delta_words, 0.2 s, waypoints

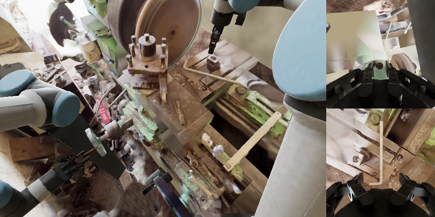R 222 427 612, 1 100 0, -38 0 -93, 85. L -354 692 199, 60 22 77, -74 -21 64, 26. Camera 603, 0 84 55, 100 0 0

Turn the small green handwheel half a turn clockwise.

R open 1 L left 10 up 6 away 17 tipaway 12 tipleft 14 close 1
